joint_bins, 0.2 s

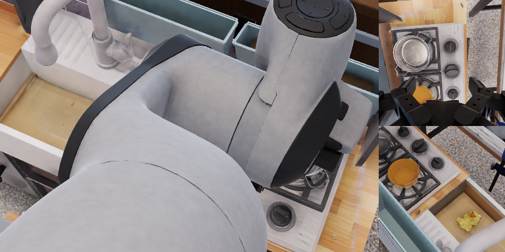R joints 7 -33 -37 -166 -30 136 46, 300 -144 160, 1 -3 -100, -100 7 -2, 85. Camera -10 -157 859, 39 18 -90, 41 -91 0

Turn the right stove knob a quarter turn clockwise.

127 128 128 128 129 129 127 255
